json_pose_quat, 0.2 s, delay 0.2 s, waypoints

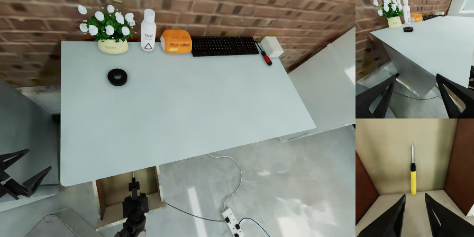R 520 -67 -219, 26 28 -92, 71 -70 -1, 43. L 444 257 31, 93 2 -37, 2 -100 -1, 89. Camera 589 -30 604, 42 4 -90, 57 -79 23
{"right": {"position": [0.520, -0.067, -0.219], "rotation": [0.081, -0.905, -0.378, -0.176], "gripper": 0.043}, "left": {"position": [0.444, 0.257, 0.031], "rotation": [0.011, -0.828, -0.003, -0.561], "gripper": 0.089}}

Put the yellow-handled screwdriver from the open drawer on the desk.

{"right": {"position": [0.519, -0.062, -0.218], "rotation": [0.089, -0.903, -0.382, -0.175]}, "left": {"position": [0.444, 0.256, 0.030]}}
